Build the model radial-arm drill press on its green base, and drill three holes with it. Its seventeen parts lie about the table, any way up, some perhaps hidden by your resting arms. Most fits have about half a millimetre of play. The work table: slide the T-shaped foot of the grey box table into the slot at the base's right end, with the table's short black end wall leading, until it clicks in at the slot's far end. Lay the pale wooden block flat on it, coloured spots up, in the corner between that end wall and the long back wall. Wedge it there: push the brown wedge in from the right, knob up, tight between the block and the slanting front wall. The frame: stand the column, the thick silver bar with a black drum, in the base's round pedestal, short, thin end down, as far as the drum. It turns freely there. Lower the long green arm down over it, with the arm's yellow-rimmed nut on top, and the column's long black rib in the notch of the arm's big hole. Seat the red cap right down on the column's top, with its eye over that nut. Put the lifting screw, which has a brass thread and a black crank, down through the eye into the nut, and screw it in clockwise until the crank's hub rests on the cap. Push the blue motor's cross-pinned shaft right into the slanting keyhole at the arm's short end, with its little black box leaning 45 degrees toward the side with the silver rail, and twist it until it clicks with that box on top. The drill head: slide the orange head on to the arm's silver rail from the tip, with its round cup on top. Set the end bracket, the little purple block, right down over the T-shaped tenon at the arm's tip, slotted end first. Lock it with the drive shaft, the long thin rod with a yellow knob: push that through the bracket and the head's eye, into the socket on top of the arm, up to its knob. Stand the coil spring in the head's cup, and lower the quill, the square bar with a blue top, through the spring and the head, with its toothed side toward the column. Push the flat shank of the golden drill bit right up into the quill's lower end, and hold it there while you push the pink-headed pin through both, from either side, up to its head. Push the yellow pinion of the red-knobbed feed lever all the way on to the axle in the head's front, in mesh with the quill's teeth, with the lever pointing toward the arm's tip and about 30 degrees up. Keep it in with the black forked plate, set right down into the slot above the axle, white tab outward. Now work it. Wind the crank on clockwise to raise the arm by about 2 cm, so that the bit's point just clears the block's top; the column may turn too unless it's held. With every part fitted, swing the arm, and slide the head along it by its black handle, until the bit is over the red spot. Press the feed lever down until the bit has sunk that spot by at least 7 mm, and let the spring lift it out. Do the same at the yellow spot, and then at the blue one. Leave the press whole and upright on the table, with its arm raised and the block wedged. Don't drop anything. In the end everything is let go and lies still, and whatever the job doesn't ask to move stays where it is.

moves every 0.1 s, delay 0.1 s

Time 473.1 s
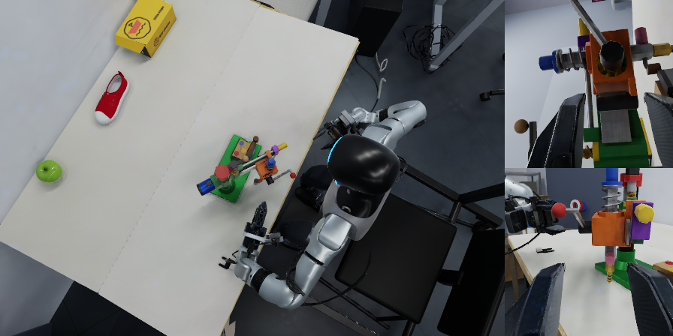C577 R554756332421477443441503580035e620736351 L511756285526494596490599509035e525732222

L490499483511480492500
L490500484510480491500e521509491
L490500484509481490500e521510492
L491500484509481490500
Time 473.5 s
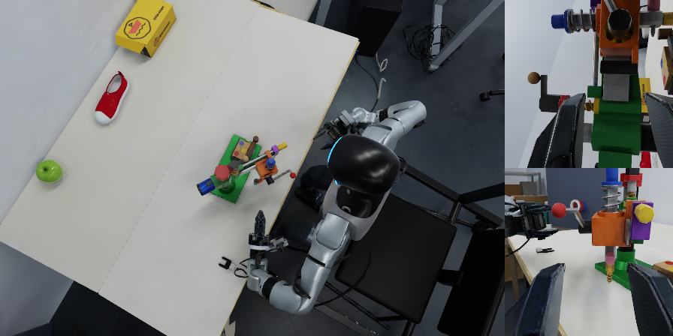C577 R554756332421477443441503580035e620736351 L508757279501481598499598519035e531733219

L491501483506481489500
L492502484506481488500
L492503484506482487500
L493504484506482486500
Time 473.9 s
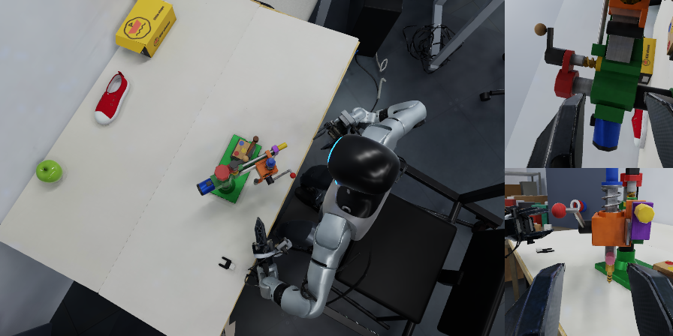C577 R554756332421477443441503580035e620736351 L506758273477477595508596525035e537734217

L493505484505482485500
L494505484504482484500
L494506484504483484500
L494506484504484483500e519498496
